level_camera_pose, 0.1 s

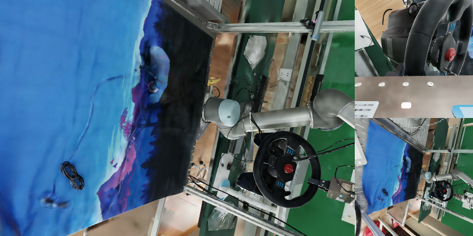R 915 75 -519, 0 100 0, -74 0 67, 31. Camera 577, 75 58 -33, 61 -79 0
R729519120500600500426500567031

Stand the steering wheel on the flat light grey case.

R734520119500600500424500565000
